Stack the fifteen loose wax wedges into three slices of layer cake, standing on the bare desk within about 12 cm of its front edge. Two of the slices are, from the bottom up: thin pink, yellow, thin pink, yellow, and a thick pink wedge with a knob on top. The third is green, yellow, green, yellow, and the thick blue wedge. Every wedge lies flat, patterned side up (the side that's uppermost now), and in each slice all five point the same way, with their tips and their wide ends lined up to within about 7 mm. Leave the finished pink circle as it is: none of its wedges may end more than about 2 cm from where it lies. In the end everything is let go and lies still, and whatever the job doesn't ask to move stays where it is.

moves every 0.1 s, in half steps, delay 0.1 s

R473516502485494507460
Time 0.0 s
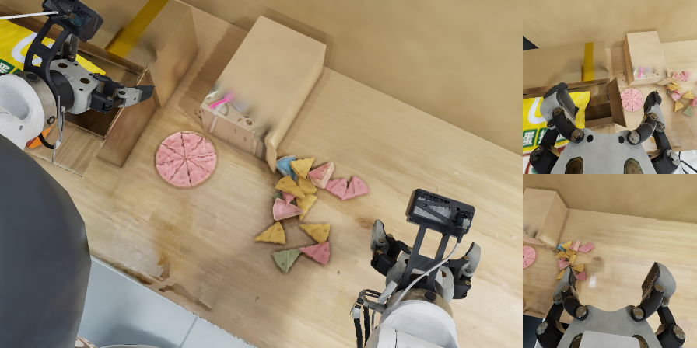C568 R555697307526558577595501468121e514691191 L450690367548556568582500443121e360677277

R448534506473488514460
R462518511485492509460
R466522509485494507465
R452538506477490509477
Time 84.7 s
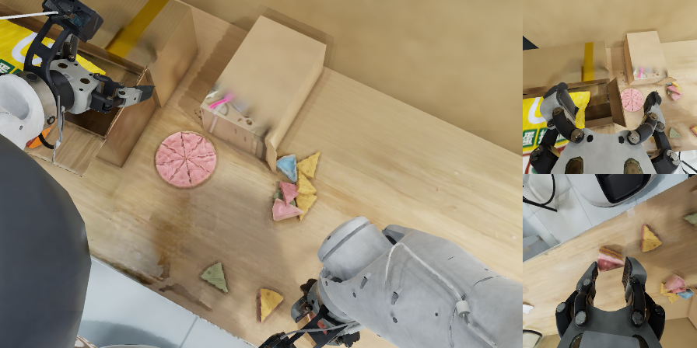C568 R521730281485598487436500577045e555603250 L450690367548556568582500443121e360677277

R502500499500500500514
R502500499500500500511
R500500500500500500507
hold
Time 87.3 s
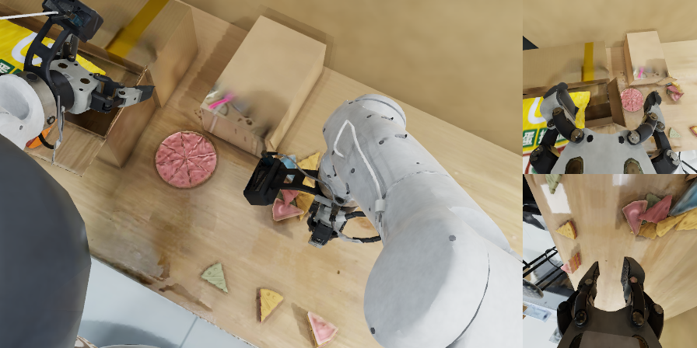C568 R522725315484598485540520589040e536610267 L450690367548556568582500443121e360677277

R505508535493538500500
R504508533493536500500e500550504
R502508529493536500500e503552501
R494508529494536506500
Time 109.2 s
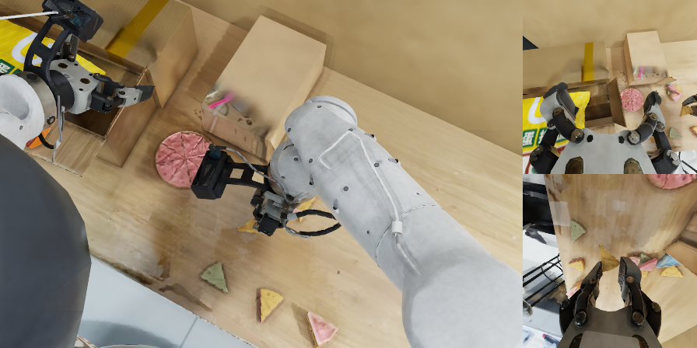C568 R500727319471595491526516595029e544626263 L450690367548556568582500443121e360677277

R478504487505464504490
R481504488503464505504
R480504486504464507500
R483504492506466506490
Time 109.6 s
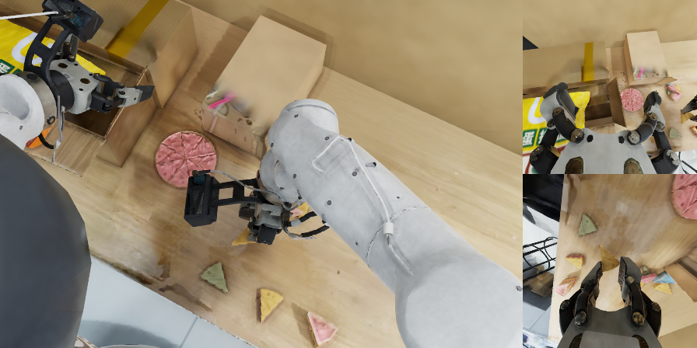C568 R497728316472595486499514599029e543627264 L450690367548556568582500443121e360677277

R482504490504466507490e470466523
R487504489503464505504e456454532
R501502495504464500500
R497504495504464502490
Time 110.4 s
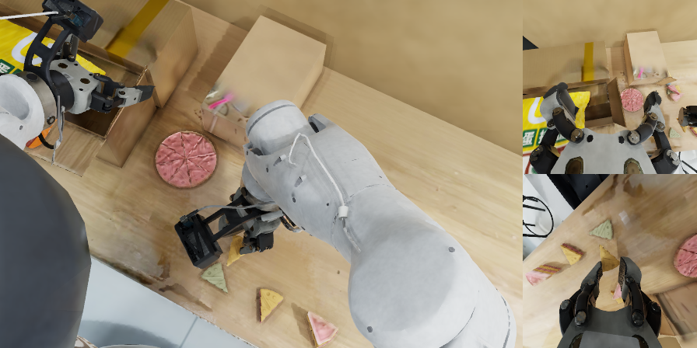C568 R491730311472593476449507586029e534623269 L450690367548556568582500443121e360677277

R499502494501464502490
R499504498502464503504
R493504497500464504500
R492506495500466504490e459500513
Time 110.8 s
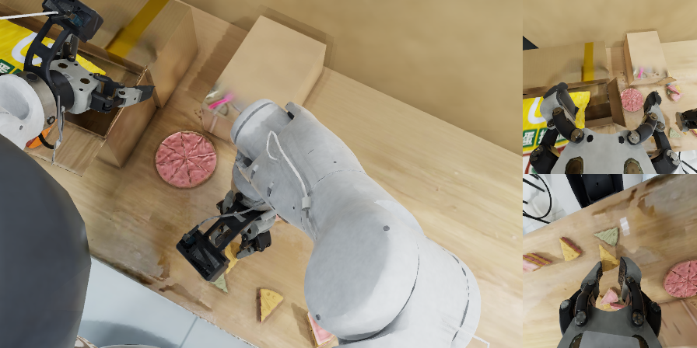C568 R489731310476592469428504569029e525621273 L450690367548556568582500443121e360677277

R491506494500466504490e462502511
R498504497500464504504
R495504499499464505500
R495504496498464504490
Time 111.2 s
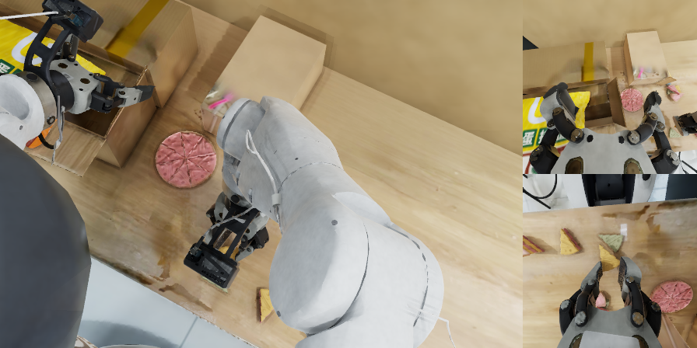C568 R488732308480591463412500548029e519622274 L450690367548556568582500443121e360677277

R492504495499466505490
R493504497499466505504
R493506497498466504500
R495506499498466504490e481530500
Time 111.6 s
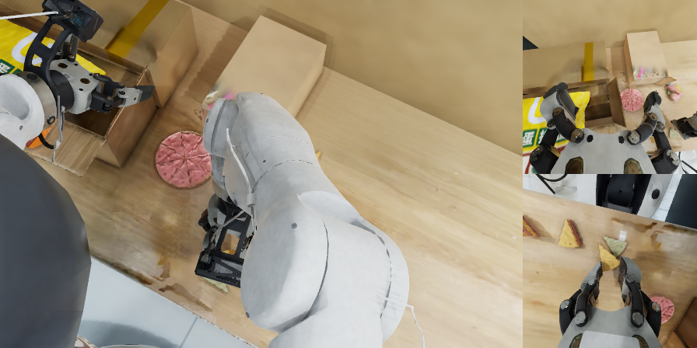C568 R487733307487589457403497524029e513625275 L450690367548556568582500443121e360677277

R495504499496464505490e483532499
R487504498495466508504
R487504498496466505500
R495504499498480501490
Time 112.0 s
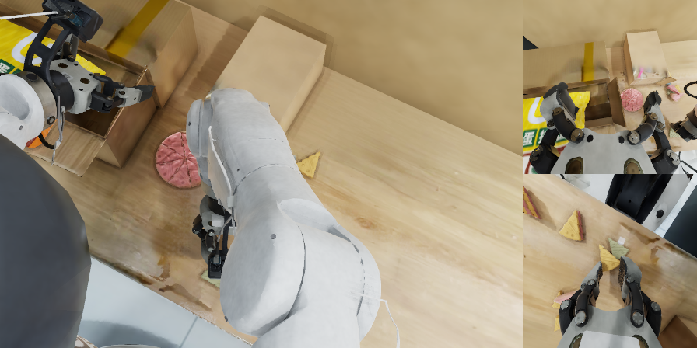C568 R486734306496588452400494498029e508630275 L450690367548556568582500443121e360677277

R497502502
R500500504500500500504
hold
R498500501502500499490
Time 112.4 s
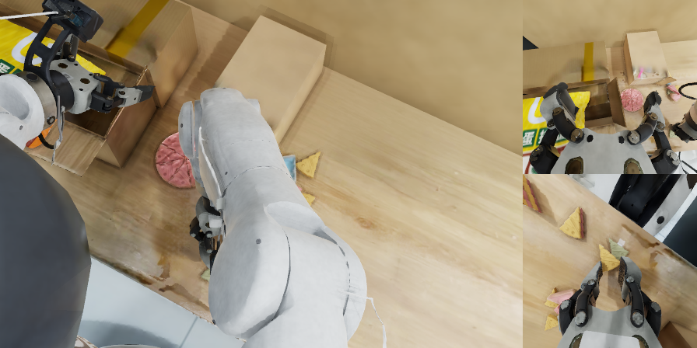C568 R486734306498587451400494493029e506632275 L450690367548556568582500443121e360677277

hold
R497498499499484503504
R497500502496470505500
R496502500497480502490
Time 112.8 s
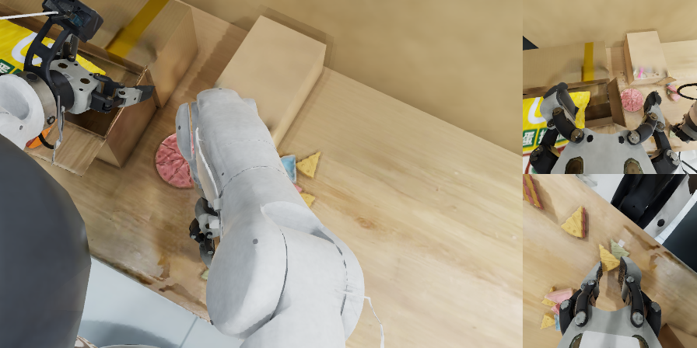C568 R486734305501587451401493485029e505632275 L450690367548556568582500443121e360677277

R494504501
R499500503502500499504
hold
R498498501500500500490
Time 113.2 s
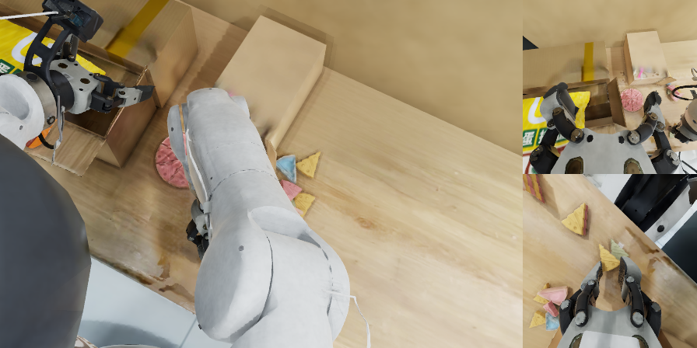C568 R486735305504587450402493480029e503634275 L450690367548556568582500443121e360677277

hold
R499498503501500502504
hold
R498498501500500500490
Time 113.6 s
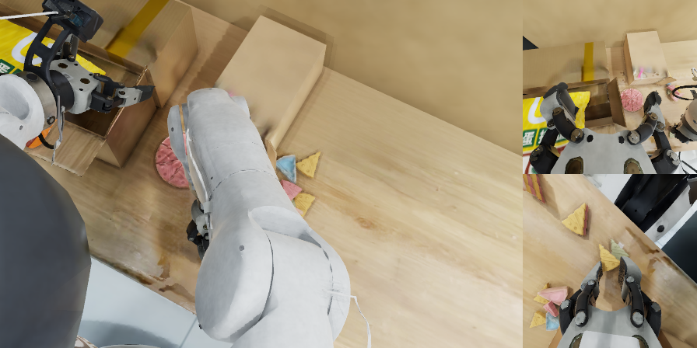C568 R486735305504587450402493480029e503634275 L450690367548556568582500443121e360677277

R497498502
R497498502500500500504
hold
R498500501502500499490
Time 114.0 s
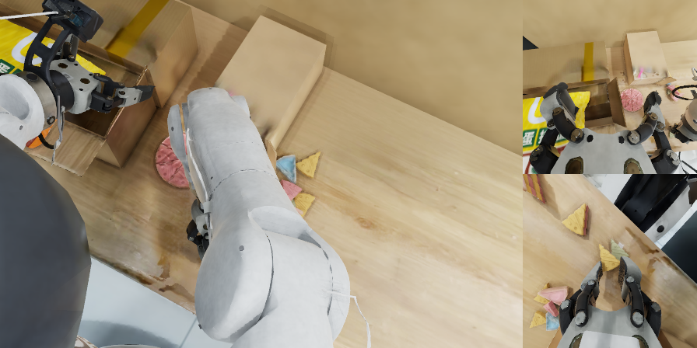C568 R486735305504586450402492480029e503634275 L450690367548556568582500443121e360677277

R495500499
R490500495501500502504
R486500492
R488500491500502500490
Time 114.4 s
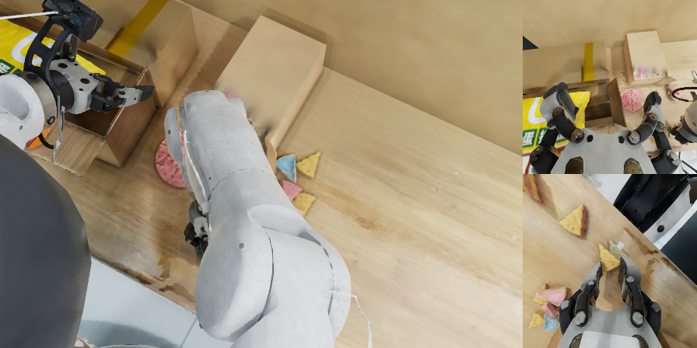C568 R484735304504587451402493480029e503633275 L450690367548556568582500443121e360677277

R489500493
R486502492501500502504
R486502492e513504499
R488502491498500501490e515508498
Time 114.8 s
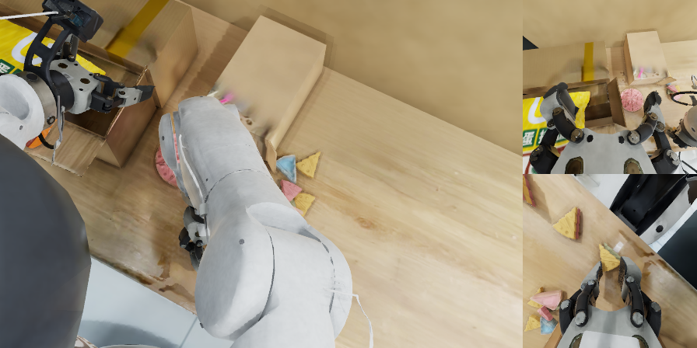C568 R483736303504587451402493480029e503632275 L450690367548556568582500443121e360677277

R486502492
R491506496499502503504
R497508502
R499510503502500499490
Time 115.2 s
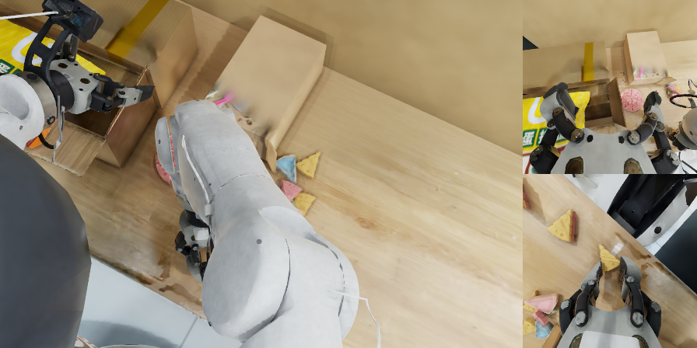C568 R481737302503587450402492481029e505634275 L450690367548556568582500443121e360677277

R499510503
R498504501501500502504
Re509506499
R498502501501500502490
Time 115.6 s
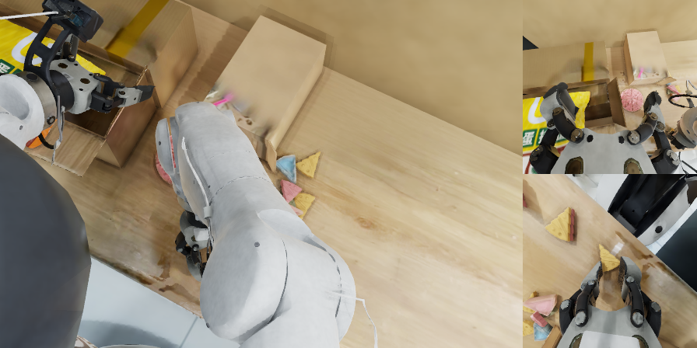C568 R481738302503587450402492481029e504635275 L450690367548556568582500443121e360677277

R497502499
R496502498500500500504
R496502498
R496502498500500500490
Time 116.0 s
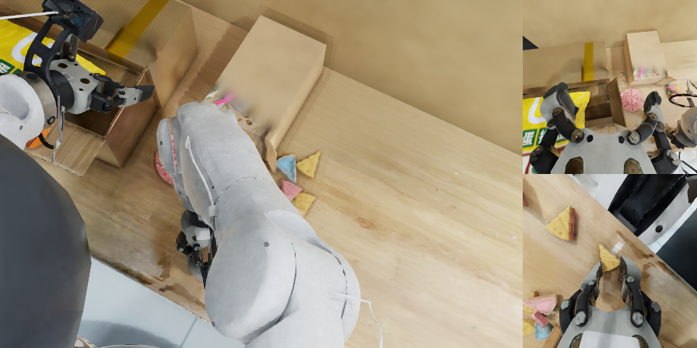C568 R481738302503587451402492481029e505635275 L450690367548556568582500443121e360677277

R497502499
R497502499500500500514
R496502498500500500514
R497500499500500500510
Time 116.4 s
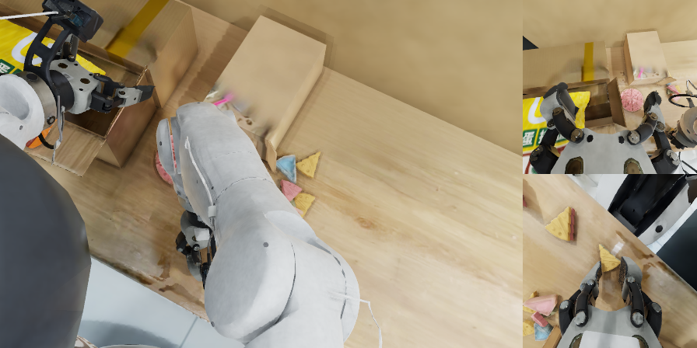C568 R481738302503587451402493481035e505636275 L450690367548556568582500443121e360677277

hold
hold
hold
R499484505
R499470510
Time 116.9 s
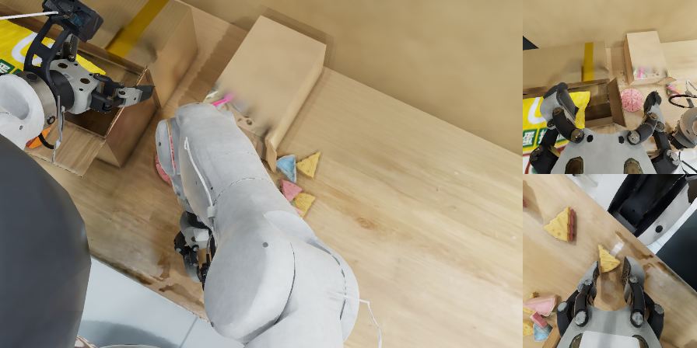C568 R481738302503587450402493481041e506635275 L450690367548556568582500443121e360677277

R502470515503514501500
R507476515504530500500
R518482517505536497500
R520484521505536497500
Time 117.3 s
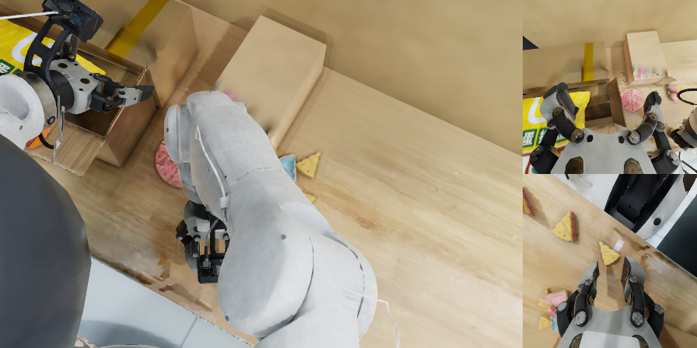C568 R482733304497588452400494495041e509631275 L450690367548556568582500443121e360677277

R521486522505534497500
R521486522505534497500
R522486524503534498500
R522486524503534498500
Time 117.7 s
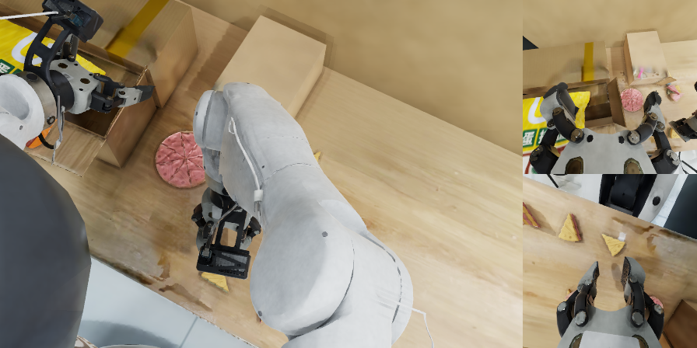C568 R486730309488589457402496520041e516628275 L450690367548556568582500443121e360677277

R521488527504536495500
R522486524504538495500
R521488522504536495500
R521488522502536496500
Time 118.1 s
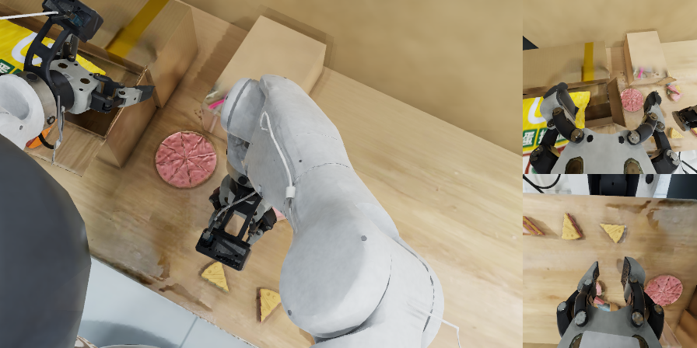C568 R491728314481591463411499545041e522627273 L450690367548556568582500443121e360677277

R518490522502534496500
R518492522502534496500
R517490520501534495500
R517490520501536495500
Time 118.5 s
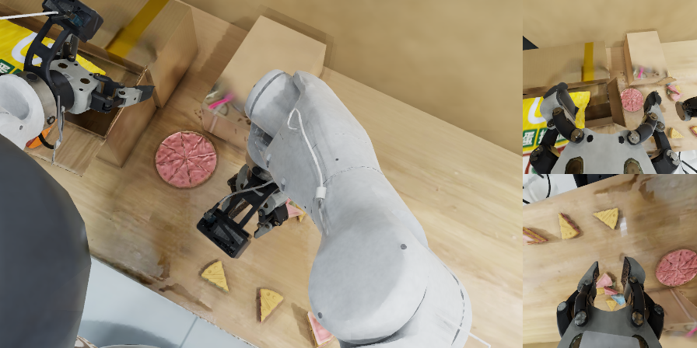C568 R495727318476592470425502566041e528626272 L450690367548556568582500443121e360677277

R514492519501536497500e511484495
R516494518501536497500e506482499
R525496518499532491500
R521494515499532494500
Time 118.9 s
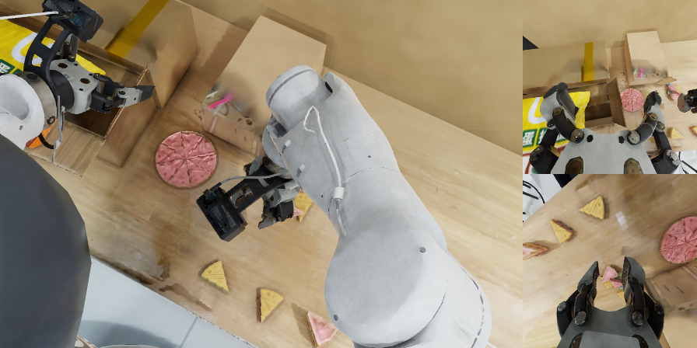C568 R498725322472593477446504584041e530624271 L450690367548556568582500443121e360677277

R518494517499534494500
R522494517499534491500
R521494515497532490500
R522496513498532492500e483476506
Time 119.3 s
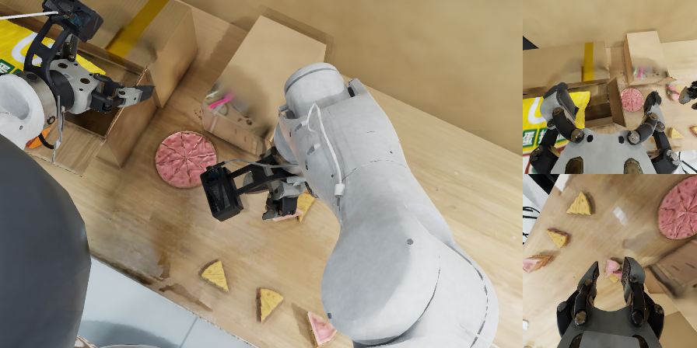C568 R501724325469594484469507595041e529620271 L450690367548556568582500443121e360677277

R524496516499534491500
R523496514498536492500
R517496513494536494500
R516496511494534494500
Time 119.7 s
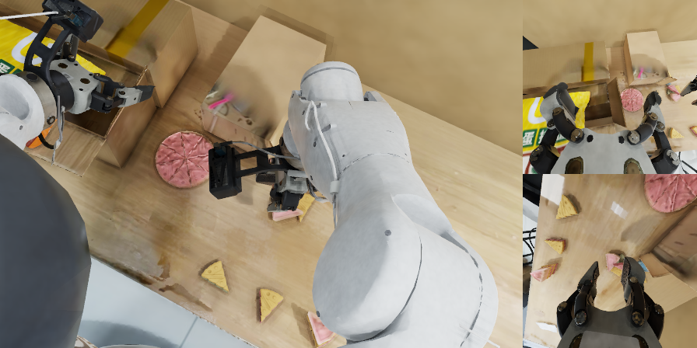C568 R504724329470595489495510599041e528616272 L450690367548556568582500443121e360677277

R517496516496532493500
R517496516497532495500
R516498514497534495500
R517498513497536495500
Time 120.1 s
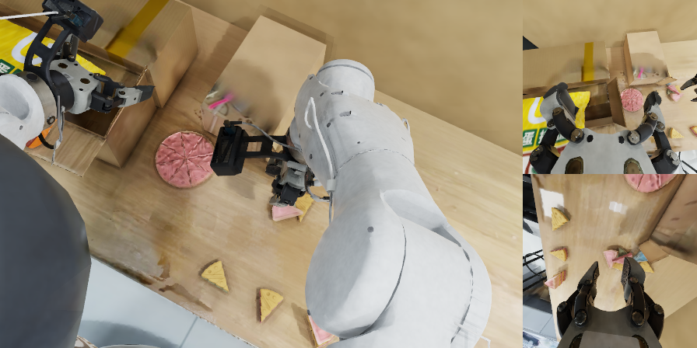C568 R507723331471595493520513597041e526616272 L450690367548556568582500443121e360677277

R513500511495534496500
R512504509493532497500
R512506512495534496500
R512508509495536496500e520514495
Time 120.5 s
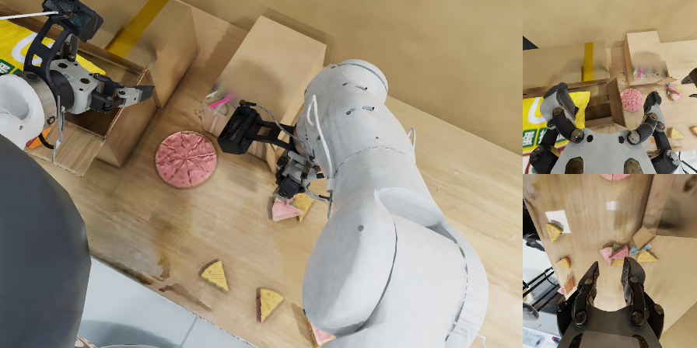C568 R509724334472596497545515588041e526615272 L450690367548556568582500443121e360677277

R509506506493534497500e524516493
R501506506493534504500
R503506510494536501500
R510506508495538499500
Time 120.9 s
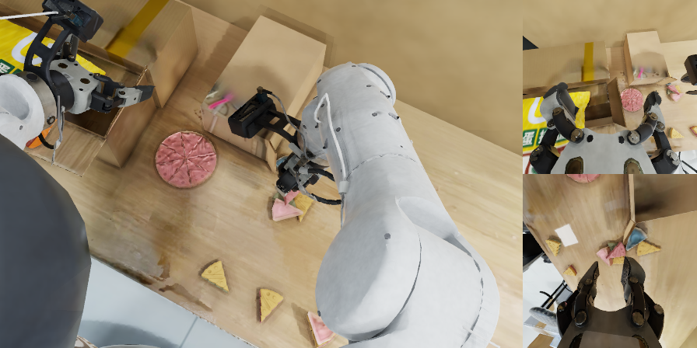C568 R511725335474596500566518573041e528618271 L450690367548556568582500443121e360677277

R504504507494536501500
R505506504494534501500
R506506506494534501500
R506504506494536501500
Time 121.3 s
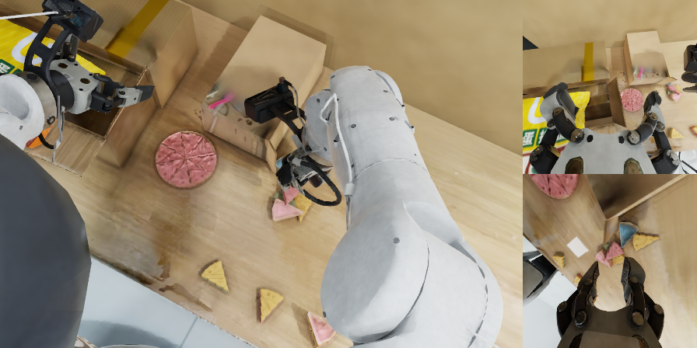C568 R513726337474597503583521552041e530620271 L450690367548556568582500443121e360677277

R503506505495536503500
R502506503495534503500
R501512502495530503500
R500514500495526503500
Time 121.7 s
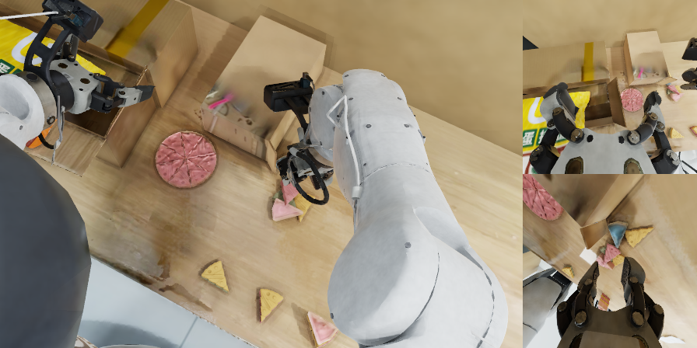C568 R514727338474596506593523529041e531621270 L450690367548556568582500443121e360677277

R500514500495524503500
R501512502497526502500
R501514502498526504500
R499512498496520505500
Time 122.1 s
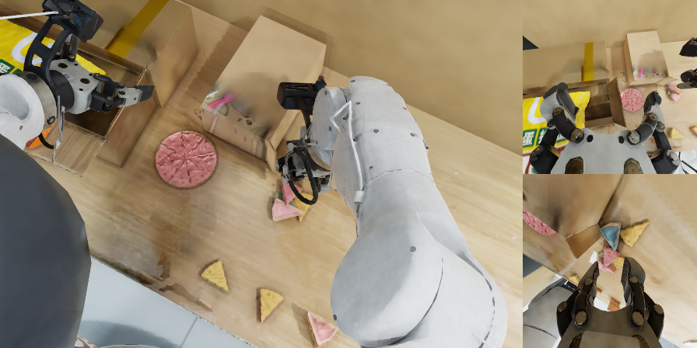C568 R515730339474596509596525510041e532623270 L450690367548556568582500443121e360677277

R498506497497510502500
hold
hold
hold
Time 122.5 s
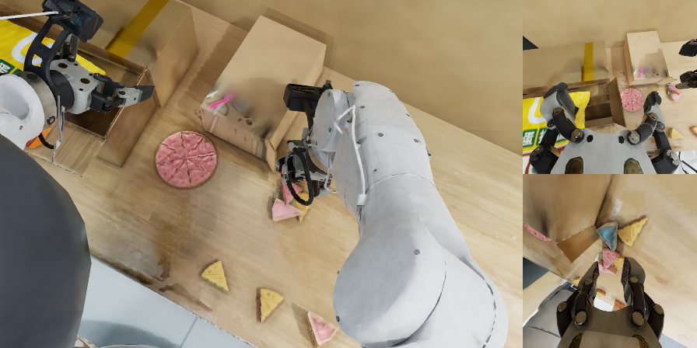C568 R515731339474596509597526504041e532624270 L450690367548556568582500443121e360677277

R497504502501502502500
R498510504
R498516501501504502500
R497516502
R497516502
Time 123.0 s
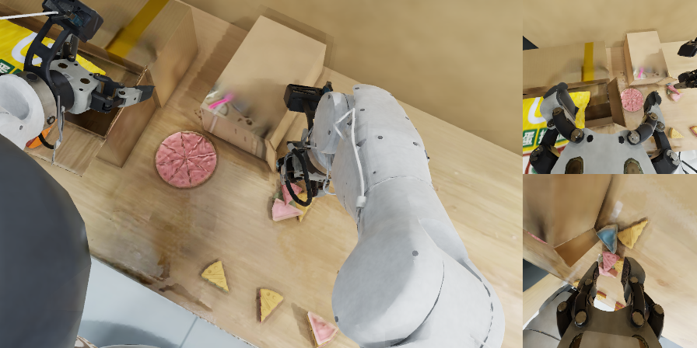C568 R514733339473596510596527502041e532626270 L450690367548556568582500443121e360677277

R497514502
R496514500
R496514500
R495516499
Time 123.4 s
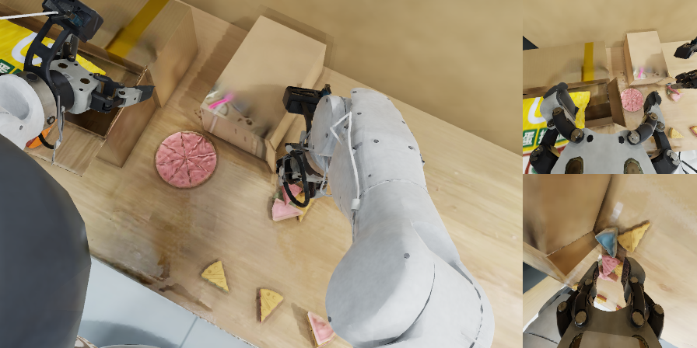C568 R514736340473596511596527502041e531628270 L450690367548556568582500443121e360677277

R497512499
R499510498
R500510500
R500508500500500500480
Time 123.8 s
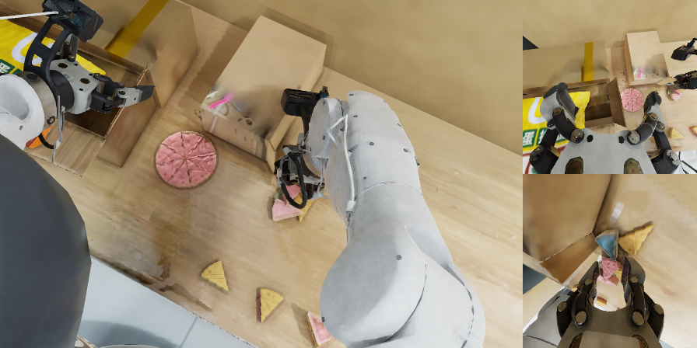C568 R513738340473596511596527502041e530630270 L450690367548556568582500443121e360677277

R502504499500500500480
R502502499500500500488
R502502499500500500493
R502502499500500500493
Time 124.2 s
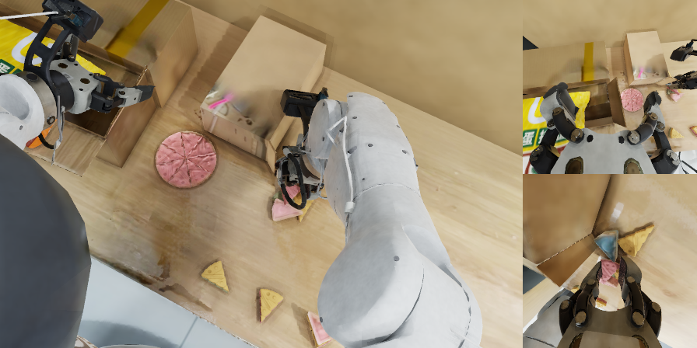C568 R513738340473596511596527501029e530630270 L450690367548556568582500443121e360677277

R502502499500500500493
R502480499
R501456497
R496440474507500496490
R491438447511500491490
R488458423508498490490
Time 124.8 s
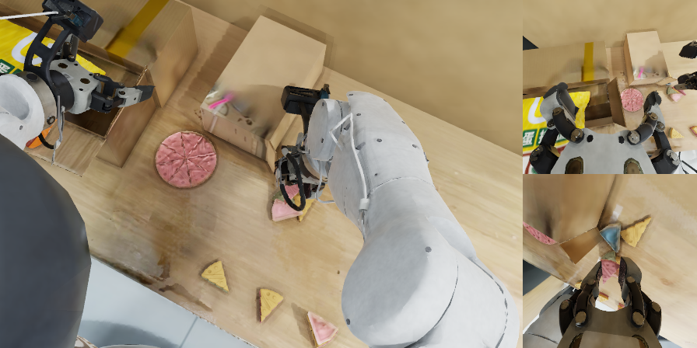C568 R513731337475596514597525501029e535620269 L450690367548556568582500443121e360677277

R488478423508498490490
R490492434505498492490
R489496436507500493490
R492500432511502491490
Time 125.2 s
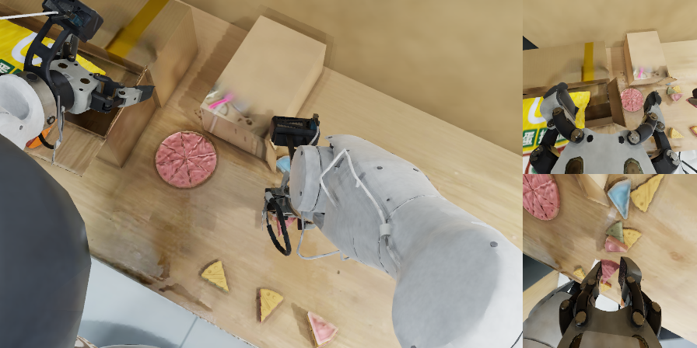C568 R510727323481596520598519503029e541606263 L450690367548556568582500443121e360677277

R491502431506500491490
R490504434506500491490
R490506434512500488490
R487508433508500490490e521500485
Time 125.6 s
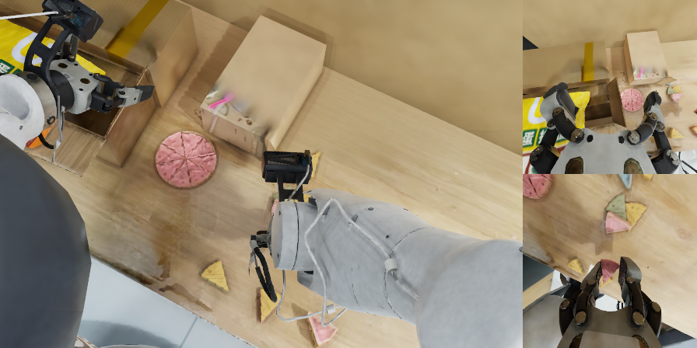C568 R509728311489595528599511502029e544601260 L450690367548556568582500443121e360677277

R489508439508502490490e520510488
R488508449511504491490
R486512450507502493490
R489510460506500494490
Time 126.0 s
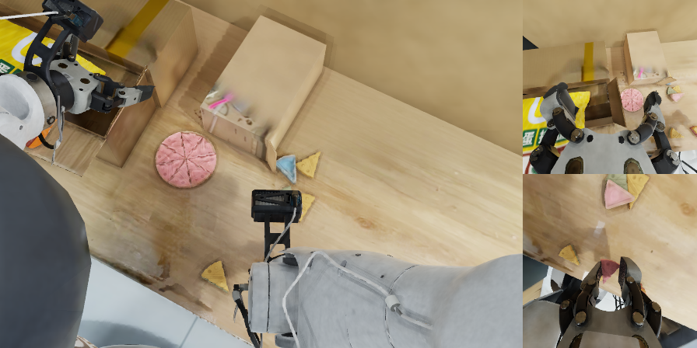C568 R508729300497593536600503501029e547603258 L450690367548556568582500443121e360677277

R494508471505500497490
R494508475506502494490
R496508479507504493490
R490510480505502497490
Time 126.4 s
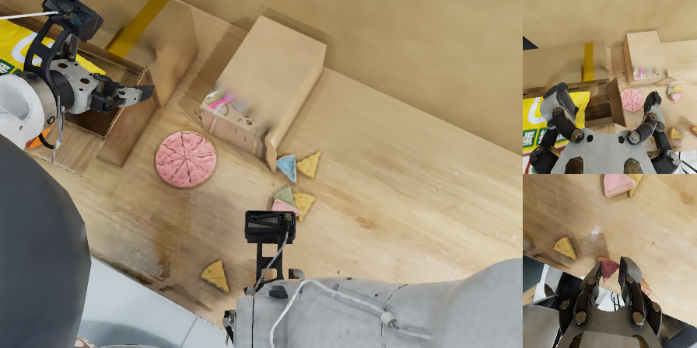C568 R507730296502591542600498500029e548606258 L450690367548556568582500443121e360677277

R493510481504502495490
R497508483506502494490
R493508481504502495490
R495506484502502496490e483506515
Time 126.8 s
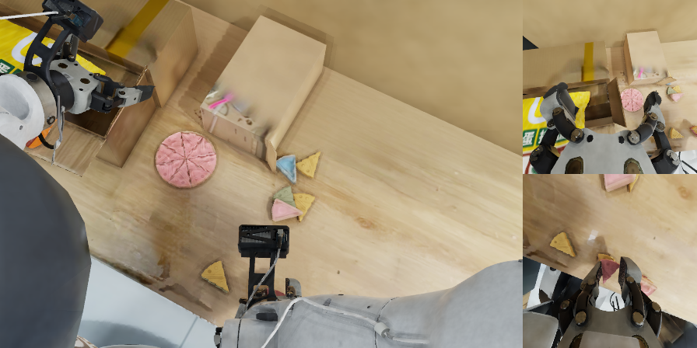C568 R507732293506589546600494498029e548611259 L450690367548556568582500443121e360677277

R495504491e482496513
hold
hold
hold
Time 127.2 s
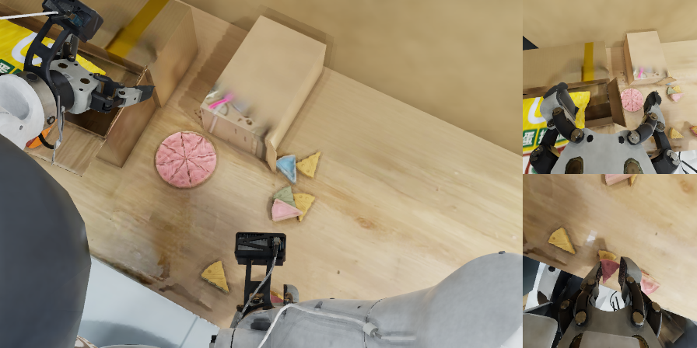C568 R506732291507588546600493497029e547612261 L450690367548556568582500443121e360677277

hold
R499502505
R495504510
R494506513
R493506511499498503490e481494514
R495506510e478490514
